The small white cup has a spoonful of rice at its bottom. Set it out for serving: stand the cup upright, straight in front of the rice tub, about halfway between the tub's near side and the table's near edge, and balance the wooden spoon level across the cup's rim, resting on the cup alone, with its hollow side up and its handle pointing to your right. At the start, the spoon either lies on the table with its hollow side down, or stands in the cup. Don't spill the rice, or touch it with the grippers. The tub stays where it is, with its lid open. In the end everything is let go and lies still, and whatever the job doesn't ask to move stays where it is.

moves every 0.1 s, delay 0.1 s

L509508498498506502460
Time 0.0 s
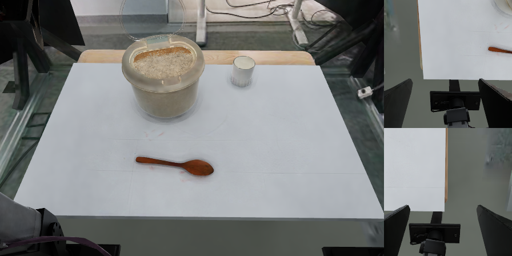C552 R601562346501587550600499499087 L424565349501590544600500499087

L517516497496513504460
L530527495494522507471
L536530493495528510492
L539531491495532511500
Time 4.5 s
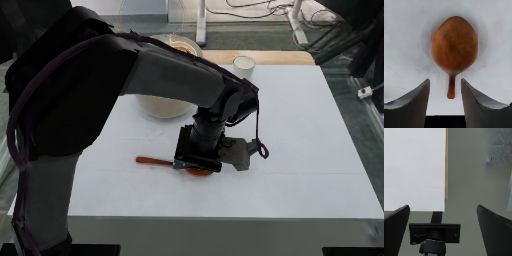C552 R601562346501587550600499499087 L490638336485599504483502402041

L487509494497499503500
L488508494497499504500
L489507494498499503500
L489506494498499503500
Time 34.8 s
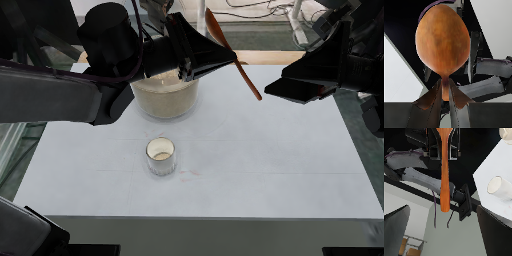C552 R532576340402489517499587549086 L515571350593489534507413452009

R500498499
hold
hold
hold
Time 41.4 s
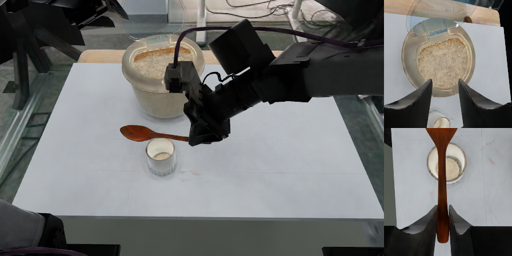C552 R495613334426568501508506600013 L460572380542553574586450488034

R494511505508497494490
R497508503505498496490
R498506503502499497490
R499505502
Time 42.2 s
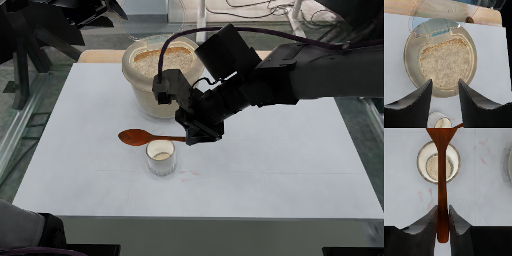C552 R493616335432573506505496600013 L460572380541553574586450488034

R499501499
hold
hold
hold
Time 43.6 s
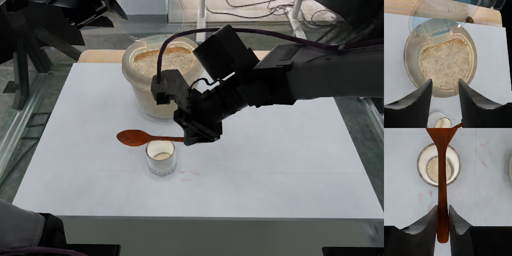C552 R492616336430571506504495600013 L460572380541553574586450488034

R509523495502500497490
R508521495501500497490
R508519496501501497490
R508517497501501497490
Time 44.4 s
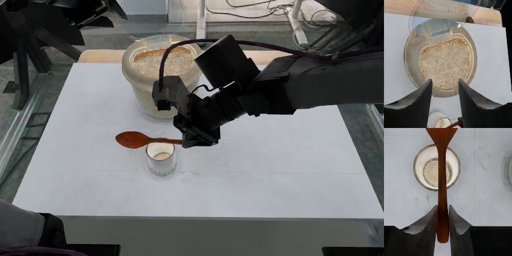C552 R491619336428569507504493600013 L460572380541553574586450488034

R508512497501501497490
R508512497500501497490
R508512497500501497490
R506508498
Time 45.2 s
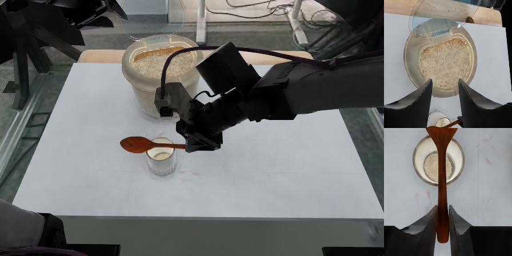C552 R493622335430571508505493600013 L460572380541553574586450488034

hold
R501500500501500500532
R501500500500500499532
R500499500500500500524
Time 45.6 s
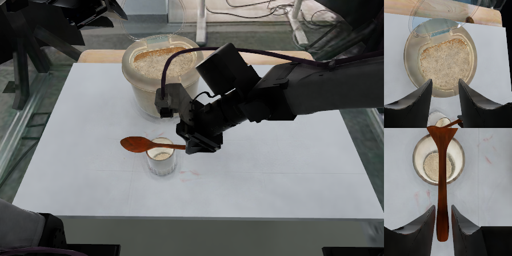C552 R493623335431571508505493600032 L460572380541553574586450488034

R499497500
R499497500
R499497500
R499497501
R499497501
R499497500
R496488502
R493479504
R495461505
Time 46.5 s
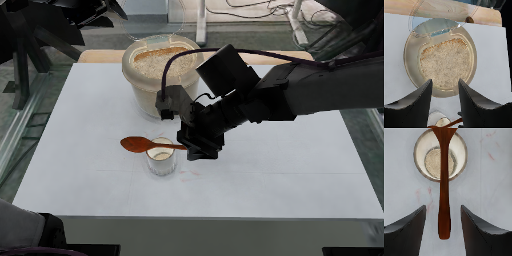C552 R494623334432573507504495600044 L460572380541553574586450488034

R498447506503500504500
R509442503503500504500
R516439503504500505500
R516447503504499506500
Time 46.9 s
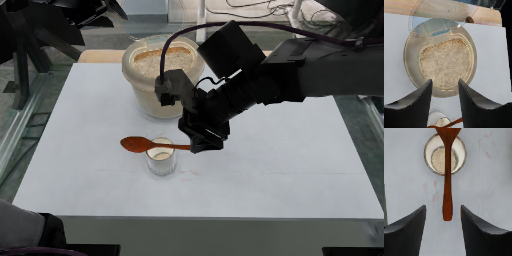C552 R497612333434575506504496600044 L460572380541553574586450488034

R514456506503500506500
R507472506502500504500
R501483505502499504500
R499488505501499503500
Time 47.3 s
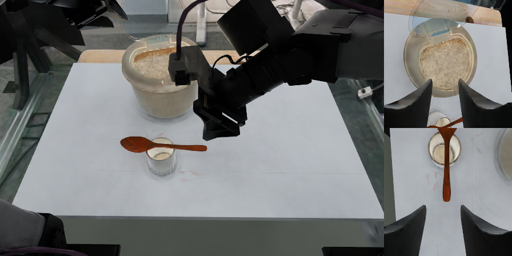C552 R502601332433573507504494600044 L460572380541553574586450488034

R499489505501500503500
R499489505501500503500
R498489505501500503500
R498490504501500503500
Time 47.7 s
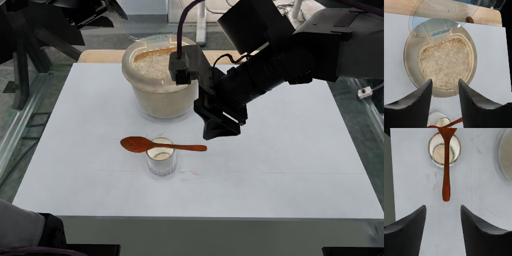C552 R502601333432573507504494600044 L460572380541553574586450488034

R499493502
R500496501
R500497501
hold
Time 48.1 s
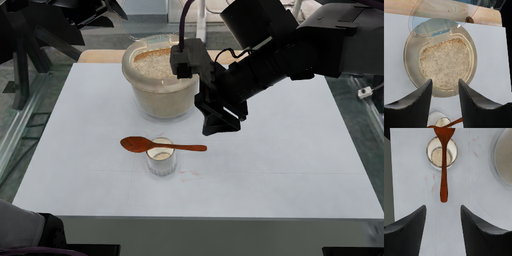C552 R501599334431572508504493600044 L460572380541553574586450488034

hold
hold
hold
hold
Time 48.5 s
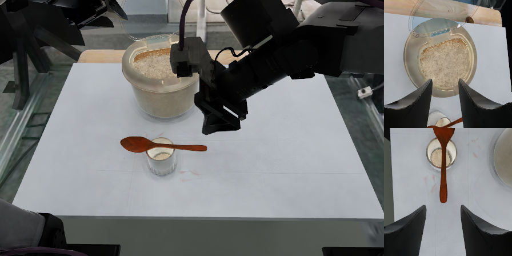C552 R501598334430571508504493600044 L460572380541553574586450488034

hold
hold
hold
hold
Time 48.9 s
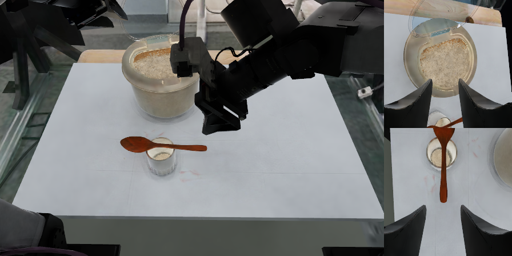C552 R501598334430571508504493600044 L460572380541553574586450488034

hold
hold
hold
hold
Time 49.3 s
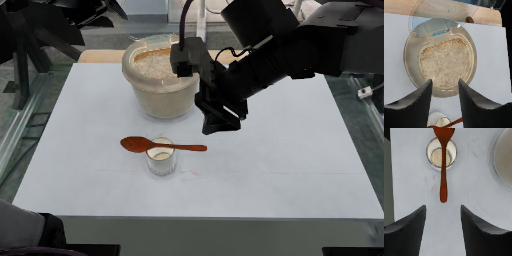C552 R501598334430571508504493600044 L460572380541553574586450488034

done
